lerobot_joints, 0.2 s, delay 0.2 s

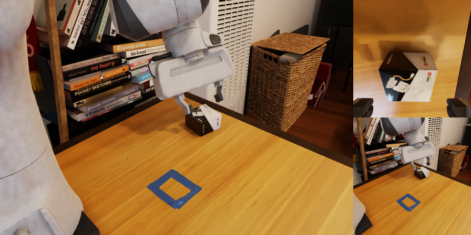R joints 4 18 3 -145 -52 139 19, 391 -2 64, -10 -52 -85, 99 -17 -1, 77. Camera -33 -352 374, 58 61 -54, 71 -71 -3
{"j1.pos": 4.5, "j2.pos": 17.6, "j3.pos": 2.7, "j4.pos": -145.4, "j5.pos": -52.3, "j6.pos": 139.5, "j7.pos": 19.1, "grip.pos": 99}

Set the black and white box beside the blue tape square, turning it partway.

{"j1.pos": 5.3, "j2.pos": 22.6, "j3.pos": 1.8, "j4.pos": -143.0, "j5.pos": -54.8, "j6.pos": 141.1, "j7.pos": 23.4, "grip.pos": 100}
